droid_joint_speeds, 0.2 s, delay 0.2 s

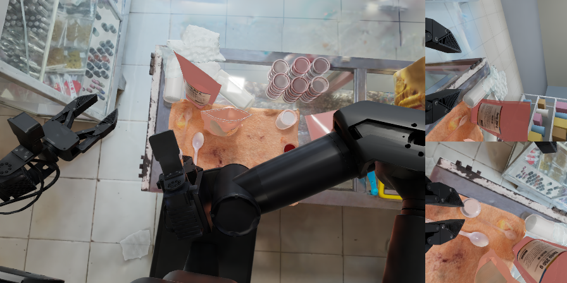R joints -89 -11 115 -131 -137 -12 -76, 248 106 86, 33 20 -92, 46 -89 -3, 21. L joints 23 115 -48 -128 65 -48 22, 359 310 127, 80 -38 -47, -43 -90 0, 62. Camera 228 15 773, 13 2 -99, 16 -99 0

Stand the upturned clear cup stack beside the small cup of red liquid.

[-0.01, 0.03, 0.02, 0.00, 0.03, -0.02, -0.01, 0.79, 0.00, 0.00, 0.00, 0.00, 0.00, 0.00, 0.00, 0.40]
